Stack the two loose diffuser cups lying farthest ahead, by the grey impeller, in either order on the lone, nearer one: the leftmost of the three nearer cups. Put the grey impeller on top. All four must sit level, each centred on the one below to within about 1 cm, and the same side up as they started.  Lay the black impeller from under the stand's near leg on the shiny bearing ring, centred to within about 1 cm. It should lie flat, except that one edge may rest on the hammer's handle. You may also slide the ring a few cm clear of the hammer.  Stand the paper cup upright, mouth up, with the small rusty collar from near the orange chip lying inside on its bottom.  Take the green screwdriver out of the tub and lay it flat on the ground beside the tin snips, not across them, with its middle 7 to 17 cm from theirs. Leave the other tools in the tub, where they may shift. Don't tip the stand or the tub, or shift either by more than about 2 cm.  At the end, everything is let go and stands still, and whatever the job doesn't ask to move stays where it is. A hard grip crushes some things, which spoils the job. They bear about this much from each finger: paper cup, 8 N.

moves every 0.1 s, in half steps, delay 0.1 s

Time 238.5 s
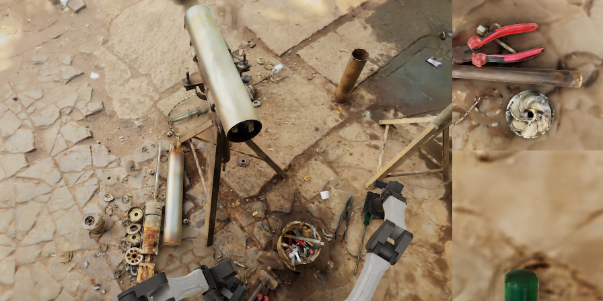C562 R666846343508598518592500462049 L497814263541587471441500419074

R501434498
R505416504
R513400516506500496500
R502386531511496494500
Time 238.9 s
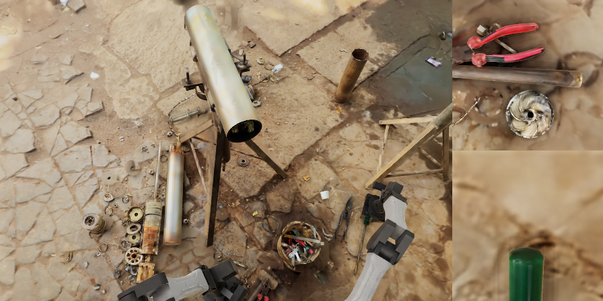C562 R663843339504599512592501462049 L497814263541587471441500419074

R488378543515490491500
R448394556519478491500
R406418569520466493500
R374440573519456495514
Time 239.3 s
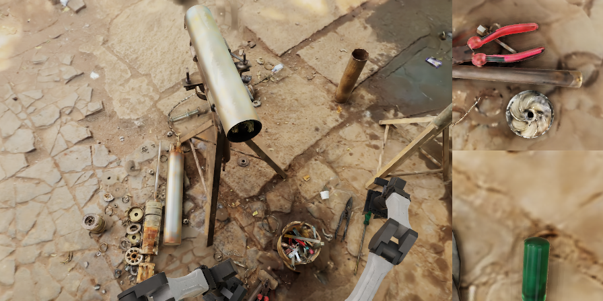C562 R658832344506598518595500469049 L497814263541587471441500419074

R363452568517454496514
R371452563517456496507
R382446563519458497500
R402440563521464496500
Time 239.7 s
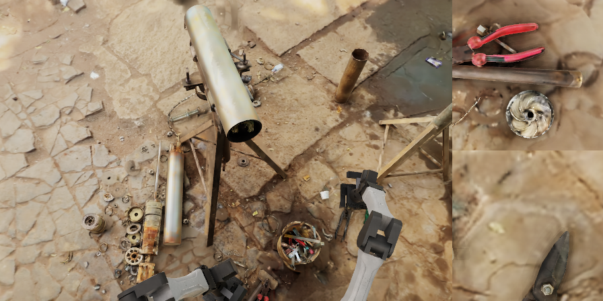C562 R633833352500597522600502493062 L497814263541587471441500419074

R412438558521468496500
R433442550519474497500
R450446542514480497500
R475450533514488497500
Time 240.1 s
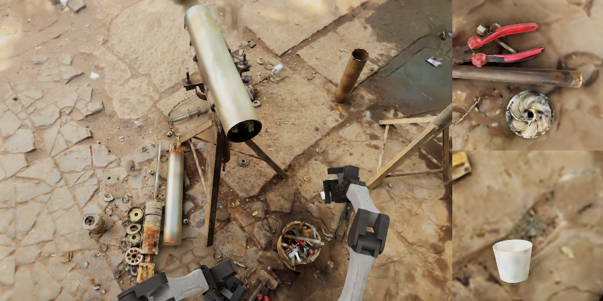C562 R620831357496596527600502509062 L497814263541587471441500419074

R493450527512494497500
R502450525512498497500
R503450523512498497500
R503450523512498497500
